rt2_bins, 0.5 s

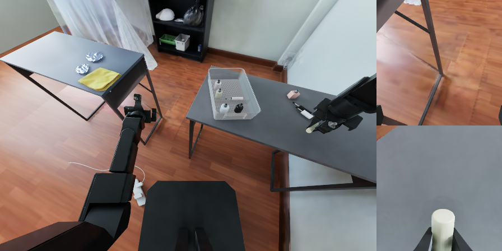R 431 -429 61, -4 0 -100, 81 59 -3, 15. L 610 259 -72, 85 7 -52, 1 -99 -13, 99. Base. Camera 218 25 439, 50 0 -87, 0 -100 1

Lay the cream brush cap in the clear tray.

0 138 136 136 127 128 123 233 128 128 128 128 128 128 3 128 128 128
